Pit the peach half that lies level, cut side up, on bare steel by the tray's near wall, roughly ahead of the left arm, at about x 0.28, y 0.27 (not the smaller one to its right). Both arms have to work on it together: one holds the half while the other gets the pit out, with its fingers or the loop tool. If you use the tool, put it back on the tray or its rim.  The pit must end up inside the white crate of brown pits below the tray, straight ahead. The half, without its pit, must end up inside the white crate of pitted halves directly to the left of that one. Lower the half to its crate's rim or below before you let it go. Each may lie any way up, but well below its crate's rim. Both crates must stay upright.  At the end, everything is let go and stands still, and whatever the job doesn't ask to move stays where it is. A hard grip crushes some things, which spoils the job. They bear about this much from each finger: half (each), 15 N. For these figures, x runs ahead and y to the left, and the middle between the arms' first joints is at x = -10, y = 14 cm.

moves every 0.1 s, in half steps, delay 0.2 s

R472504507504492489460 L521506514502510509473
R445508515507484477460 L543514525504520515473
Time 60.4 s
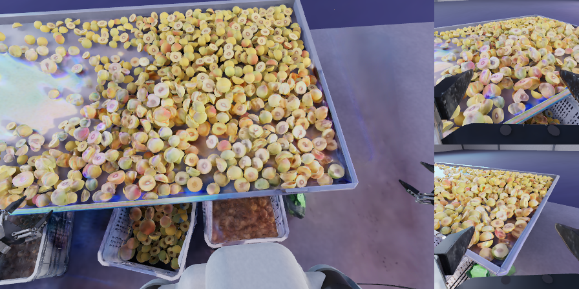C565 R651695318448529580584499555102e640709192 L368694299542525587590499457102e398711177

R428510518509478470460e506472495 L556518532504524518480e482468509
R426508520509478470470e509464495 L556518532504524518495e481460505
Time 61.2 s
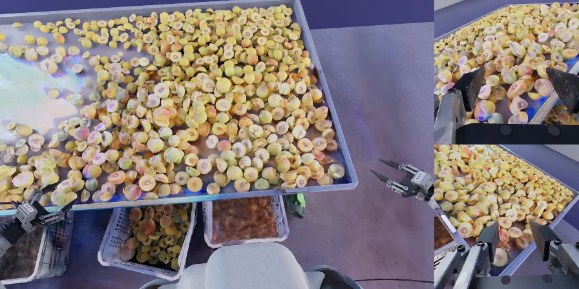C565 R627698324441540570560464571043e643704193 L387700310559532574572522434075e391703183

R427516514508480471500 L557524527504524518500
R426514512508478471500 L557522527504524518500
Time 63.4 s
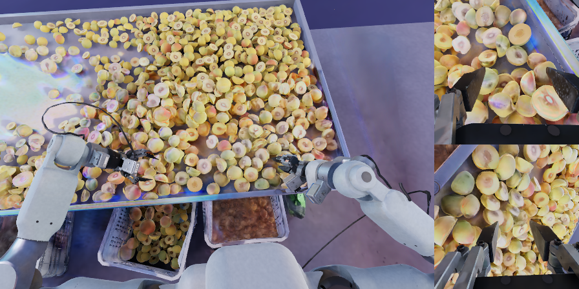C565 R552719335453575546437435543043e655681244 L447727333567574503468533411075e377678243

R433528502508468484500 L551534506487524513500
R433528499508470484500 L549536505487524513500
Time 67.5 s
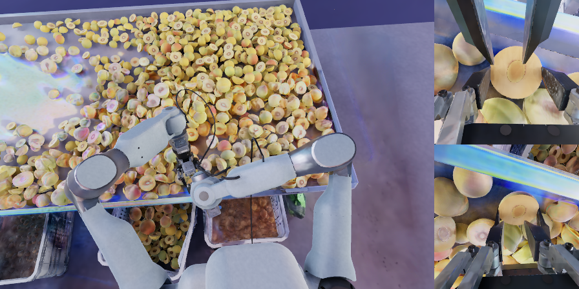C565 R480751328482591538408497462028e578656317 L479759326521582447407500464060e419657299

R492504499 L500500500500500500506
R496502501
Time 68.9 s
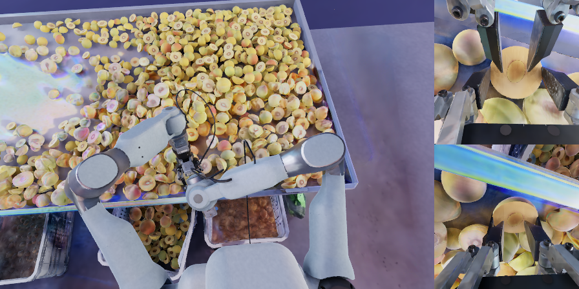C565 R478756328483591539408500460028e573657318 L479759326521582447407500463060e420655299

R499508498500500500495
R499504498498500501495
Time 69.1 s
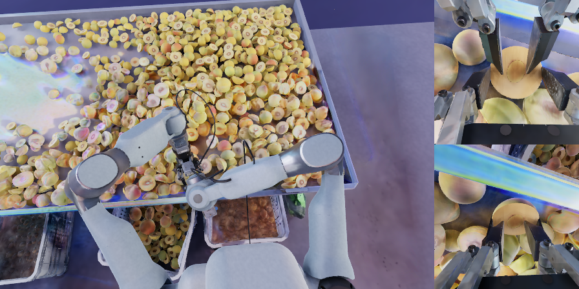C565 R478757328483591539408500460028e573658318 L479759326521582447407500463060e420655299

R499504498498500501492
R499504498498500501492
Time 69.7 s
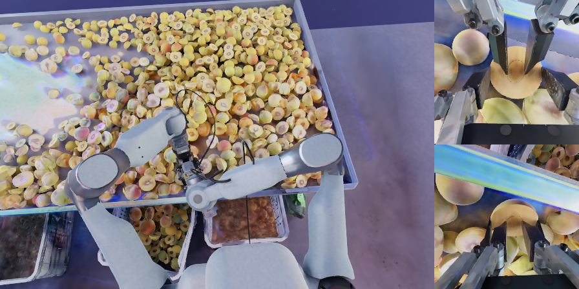C565 R478758328483591539408500460020e572658318 L479759326521582447407500463060e420655299

R502496499500500500506
R502488499
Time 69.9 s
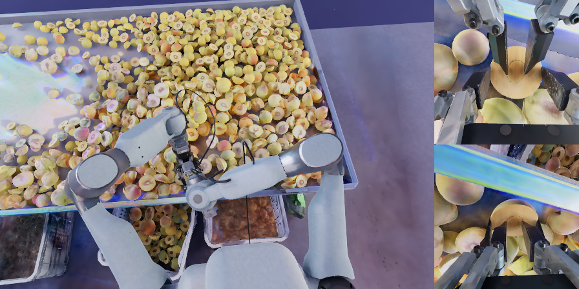C565 R478758328483591539408500460020e572658318 L479759326521582447407500463060e420655299

R502478499
R500470497
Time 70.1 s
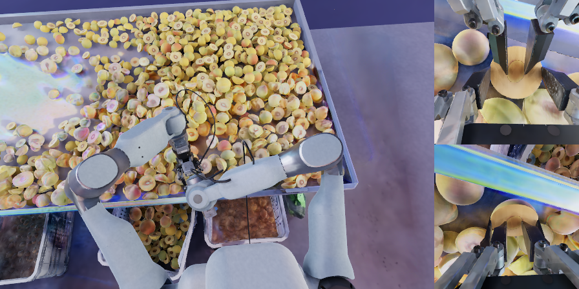C565 R478758328483591538408500460020e573658318 L479759326521582447407500463060e420655299

R501464494
R503460490
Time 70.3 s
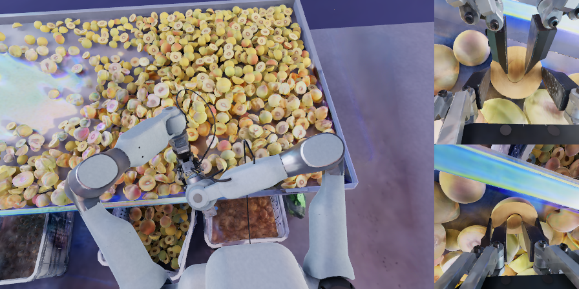C565 R478756328483591538408500461020e573657318 L479759326521582447407500464060e420655299

R501472494
R499486498
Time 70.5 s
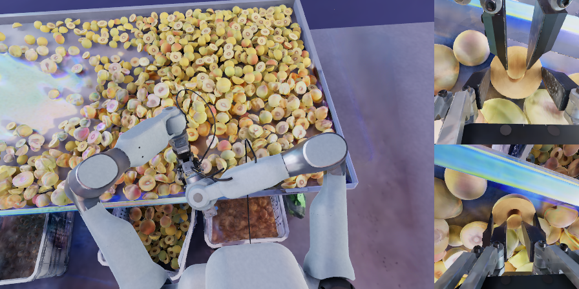C565 R478753327483591538408500461020e574656317 L479759326521582447407500464060e420655299

R500496500
hold
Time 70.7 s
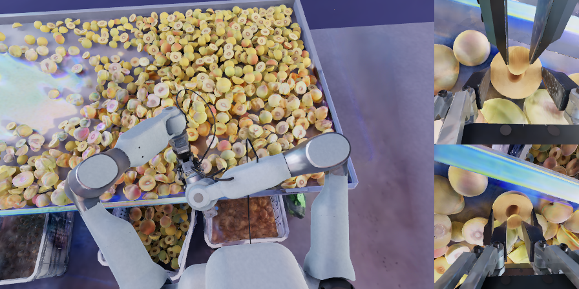C565 R478751327483591538408500460020e574654317 L479759326521582447407500464060e420655299

hold
hold
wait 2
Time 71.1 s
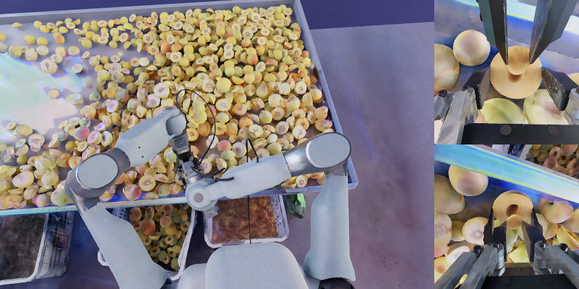C565 R478750327483591538408500460020e574654317 L479759326521582447407500464060e420655299

hold
R513484487 L498488501
R526470475 L497478500
R530468467500496500500 L497456502
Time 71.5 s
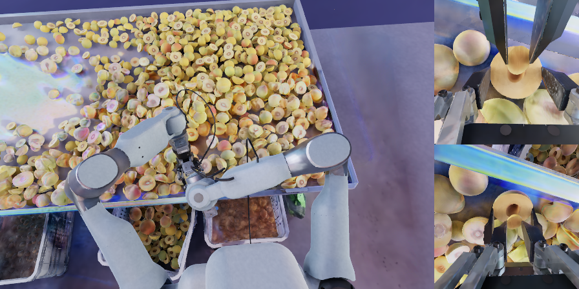C565 R479750326483591538408500460020e575654317 L479759325521582447407500464060e420655299

R532476463498494497500e525460480 L495440504501496502500
R532486463496492495500e518458481 L488432497504488502500
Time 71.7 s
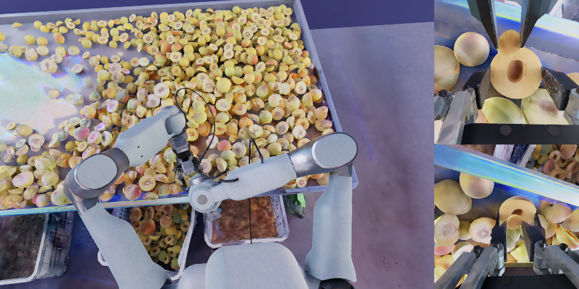C565 R482747324483591538408500460020e578652316 L478756325520582446407499464060e420654299

R529492469499492496500 L475432484505484503500
R524498476499494496500 L477446480504486502500
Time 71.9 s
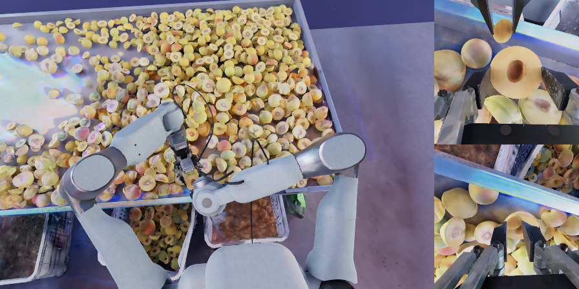C565 R485745320484592536409500458020e580649314 L478750326522582447408499461060e419650296

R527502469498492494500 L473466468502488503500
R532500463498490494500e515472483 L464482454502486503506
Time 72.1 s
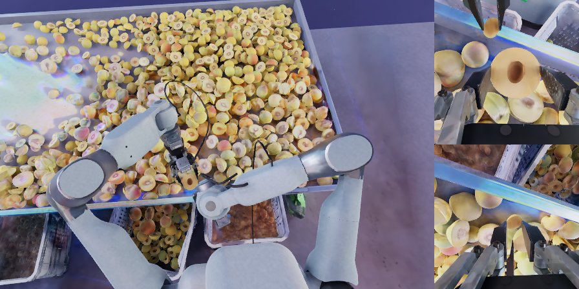C565 R488744317484592536410502456020e582646313 L475744324523583450410499456059e416645291

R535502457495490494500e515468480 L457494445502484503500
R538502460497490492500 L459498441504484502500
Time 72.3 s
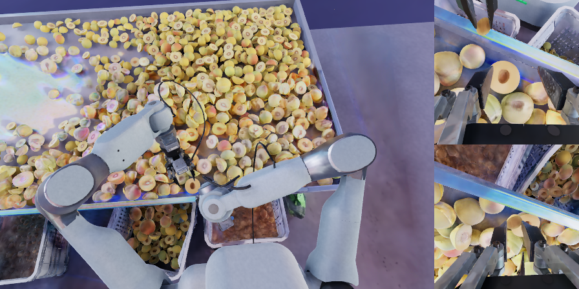C565 R491744314485593534412503453020e583645312 L472741321525584452412498452056e412642286

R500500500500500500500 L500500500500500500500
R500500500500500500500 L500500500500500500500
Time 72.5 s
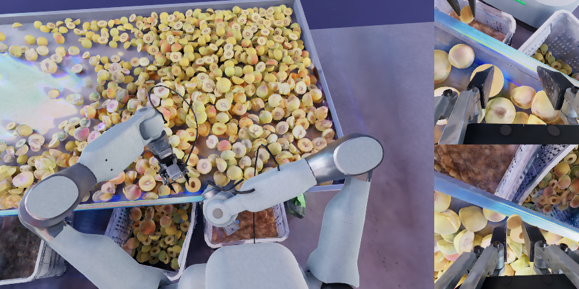C565 R494744309486594532413504450020e584642310 L467741316526585455416498446054e406641280

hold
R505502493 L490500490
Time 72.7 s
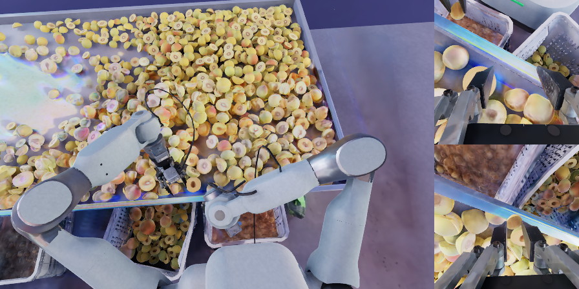C565 R495744309486594532414505450020e585641310 L467741315526585455416498446054e404641278

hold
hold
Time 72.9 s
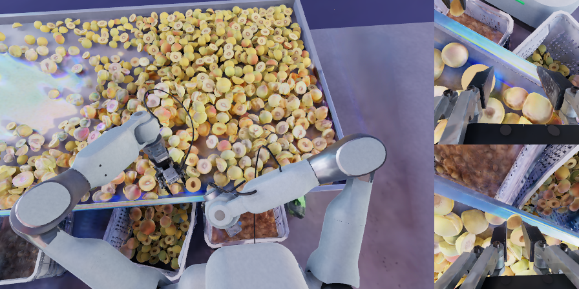C565 R495744308486594532414505449020e585641310 L466741315527586456417498445054e404641277

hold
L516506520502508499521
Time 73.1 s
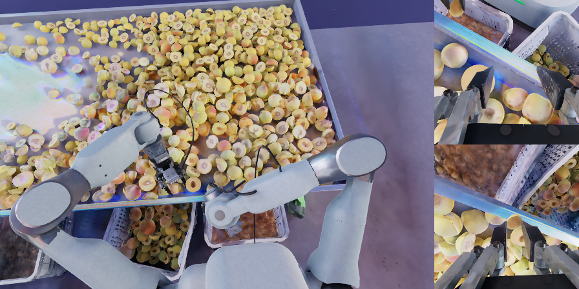C565 R495744308486594532414505449020e585641310 L466741315527585456416498445054e404641277

L528516542500516497521
L520514532499512498515
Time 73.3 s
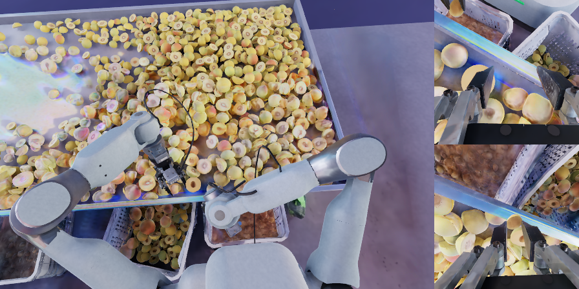C565 R495744308486594532414505449020e585641310 L466741315526586456416498446057e405641279

L516512530499508498500
L519512534499510498500
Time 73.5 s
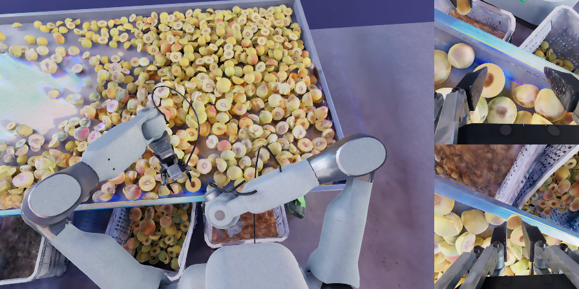C565 R495744308486594532414505449020e585641310 L469743319525585454413499451072e409642283

L522514534500512500500
L512508521500506500500
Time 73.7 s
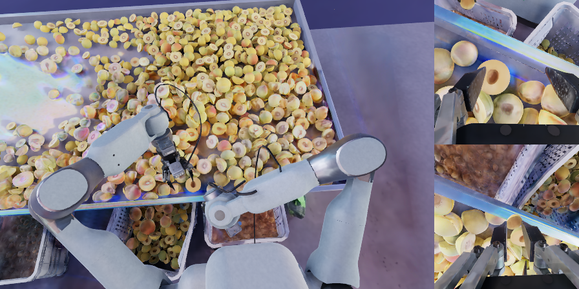C565 R495744308486594532414505449020e585641310 L470744322524585453411499454074e411643286

L509504518500504497500
L509506518500506497500
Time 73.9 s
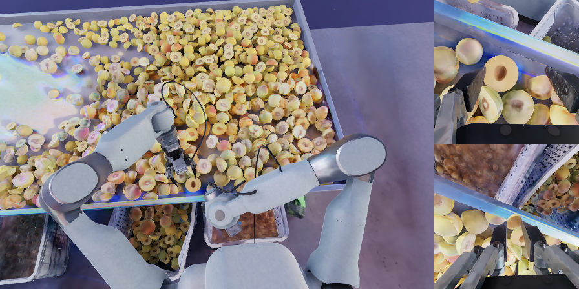C565 R495744308486594532414505449020e585641310 L472745324522585452410499457074e415644290

L511508517500506500500e523504520
L508506514500506500500
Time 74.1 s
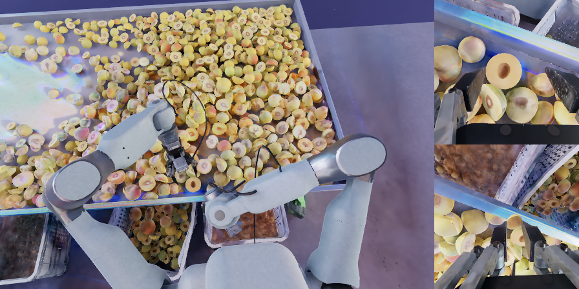C565 R495744308486594532414505449020e585641310 L473745326522585452409500458074e416645291

L505506513
L506506511500504500500
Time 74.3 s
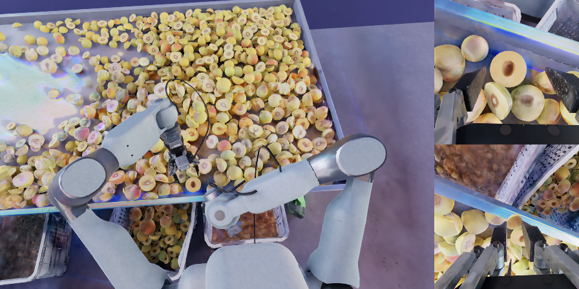C565 R495744308486594532414505449020e585641310 L474746328521585452408500460074e418645293

L507504509
L509504511499504498500
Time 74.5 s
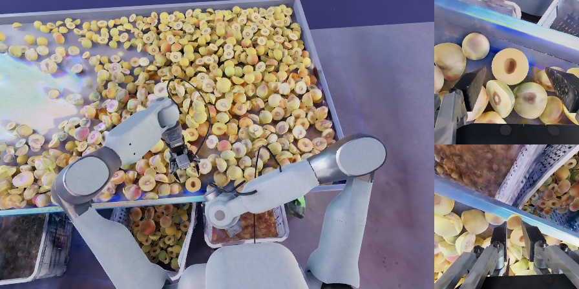C565 R495744308486594532414505449020e585641310 L475746329520585451408500461074e419646294

L503504508
L498504504
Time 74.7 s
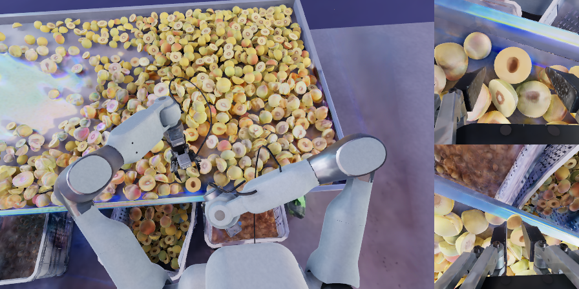C565 R495744308486594532414505449020e585641310 L476747330520585451407500463074e421646295

hold
hold
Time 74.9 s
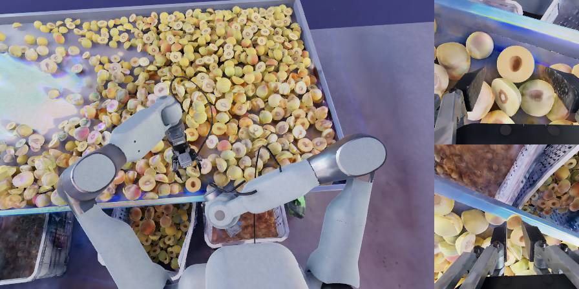C565 R495744308486594532414505449020e585641310 L476747330520585451407500463074e422646296

hold
L499520493498506501500
L500536487498510501500
L503540485497512500500
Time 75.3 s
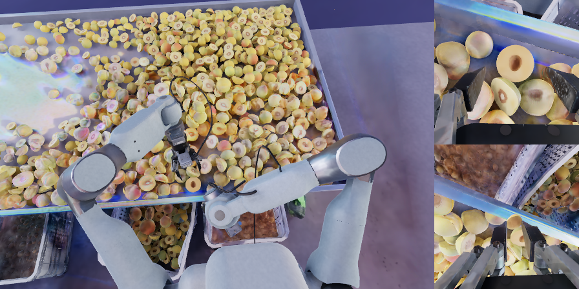C565 R495744308486594532414505449020e585641310 L476748330519585451407500464074e422646296

L505532486499508498500
L507524487499506498500
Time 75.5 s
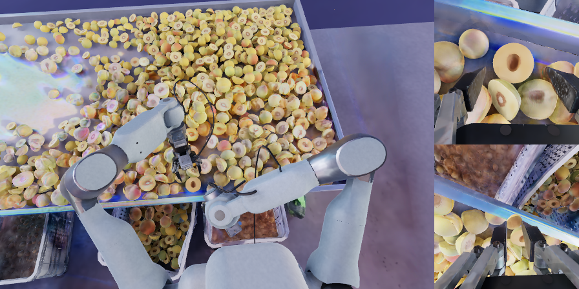C565 R495744308486594532414505449020e585641310 L476752329516585450405499467074e422649298

L506518488
L505514491500504500500
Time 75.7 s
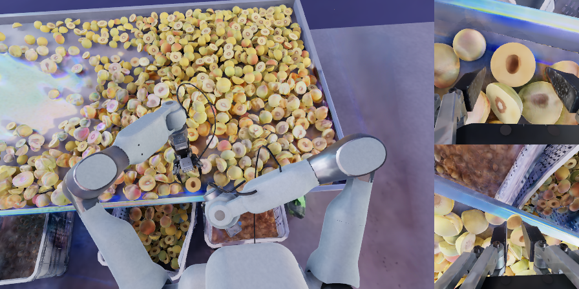C565 R495744308486594532414505449020e585641310 L476755328515585449405499470074e421652298

L502508496
L503508495
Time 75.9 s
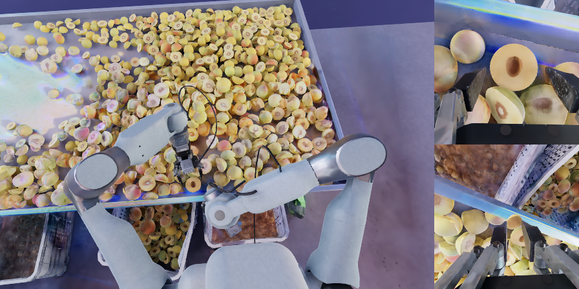C565 R495744308486594532414505449020e585641310 L476756327515585449404499471074e421653299

L505510493
L504512492
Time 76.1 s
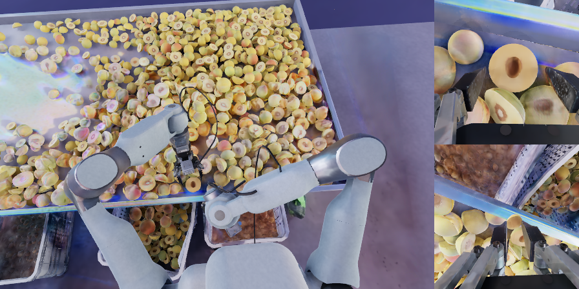C565 R495744308486594532414505449020e585641310 L476757327514585449404499472074e421653299

L501512492
L502508493
